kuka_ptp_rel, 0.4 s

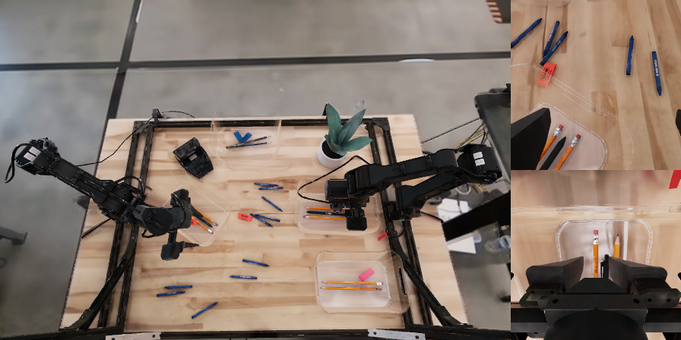R joints -4 77 34 -53 -1 1, 10 -300 36, -1 -8 -100, -100 8 0, 34. L joints -28 59 43 -34 -15 -19, -94 185 177, -6 -68 -73, -100 5 3, 79. Camera -307 7 1033, 42 1 -91, -1 -100 -2

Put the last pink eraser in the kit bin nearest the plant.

R: PTP_REL {A1 0.29, A2 1.53, A3 5.78, A4 3.04, A5 1.13, A6 0.82}
R: GRIP(34.7)
L: GRIP(79.4)
